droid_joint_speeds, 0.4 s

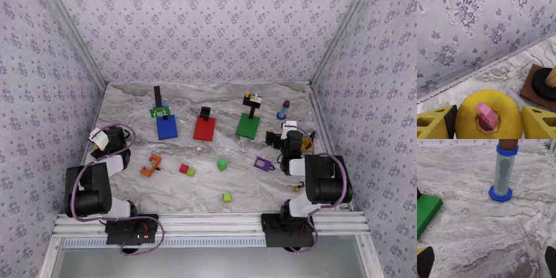R joints -3 88 21 41 2 -1, 379 -331 70, 89 -9 -45, -8 -100 4, 93. L joints 7 82 28 15 -43 -27, 305 471 87, 44 77 -47, 85 -52 -5, 53. Camera -169 -1 957, 50 0 -86, 0 -100 -1

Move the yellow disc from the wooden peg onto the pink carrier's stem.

[0.00, 0.00, 0.00, 0.00, 0.00, 0.00, 0.00, 0.01, 0.10, 0.01, 0.01, 0.01, 0.00, 0.55]
